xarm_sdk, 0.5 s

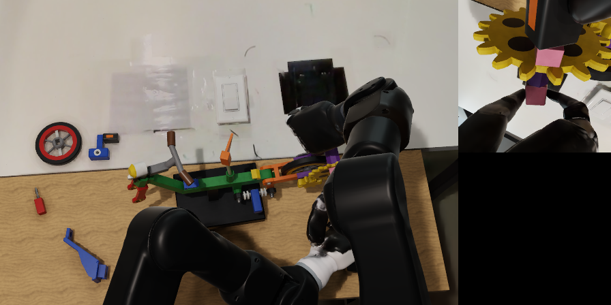R 506 -203 182, 42 -30 -86, -13 92 -38, 22, tips 15 90 168, 14 129 188, 6 91 124, -8 97 116, -31 110 118. L 402 -196 209, 97 -10 23, 2 -88 -48, 17, tips -11 101 162, -12 143 169, -3 110 116, 11 112 111, 35 114 109. Camera 139 15 1118, 35 -4 -94, -12 -99 0
right.set_servo_cartesian([505.7, -203.4, 181.5, -156.2, 20.0, -163.1])
right.set_gripper_position(191)
right.move_thumb(14.6, 89.9, 168.3)
right.move_index(13.6, 129.4, 188.5)
right.move_middle(6.2, 91.4, 123.9)
right.move_ring(-8.5, 96.9, 116.3)
right.move_little(-30.5, 110.3, 118.3)
left.set_servo_cartesian([401.8, -196.1, 209.0, -64.4, -58.0, -118.3])
left.set_gripper_position(149)
left.move_thumb(-11.2, 100.9, 161.6)
left.move_index(-12.1, 143.1, 168.8)
left.move_middle(-3.3, 110.4, 115.7)
left.move_ring(10.9, 112.1, 111.1)
left.move_little(34.5, 113.6, 109.3)

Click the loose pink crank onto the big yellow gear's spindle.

right.set_servo_cartesian([510.0, -202.6, 178.3, -154.2, 16.6, -163.0])
right.set_gripper_position(0)
right.move_thumb(14.9, 89.2, 168.5)
right.move_index(13.6, 129.1, 188.4)
left.set_servo_cartesian([414.4, -190.5, 209.7, -63.3, -57.2, -116.9])
left.set_gripper_position(0)
left.move_thumb(-11.3, 100.5, 161.7)
left.move_index(-12.1, 143.8, 168.9)
